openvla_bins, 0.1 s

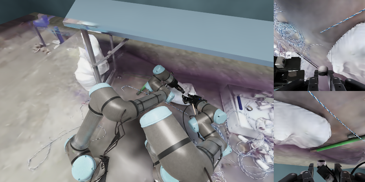R 390 38 907, -22 -35 91, -97 18 -17, 46. L 377 3 946, 74 50 44, -23 -43 87, 22. Camera 979, 2 -62 -78

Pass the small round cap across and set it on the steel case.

127 125 136 128 128 128 135 128 128 128 128 128 128 0
